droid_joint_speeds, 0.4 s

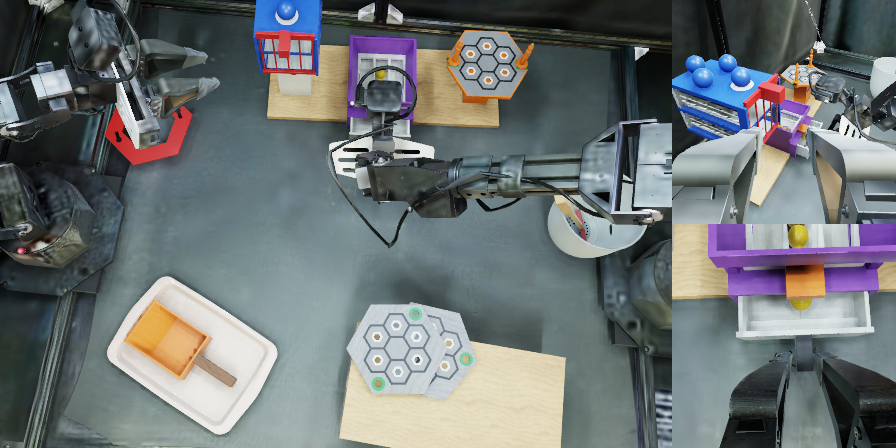R joints -7 30 3 -43 58 104, 177 -16 25, 58 2 -82, 5 -100 1, 12. L joints 30 -55 61 9 8 -9, 151 214 270, 49 -83 -27, -86 -51 0, 29. Camera -225 24 916, 29 2 -96, 10 -99 1

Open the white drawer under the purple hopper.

[0.29, -0.03, 0.05, 0.05, 0.14, 0.22, 0.97, 0.00, 0.00, 0.00, 0.00, 0.00, 0.00, 0.54]
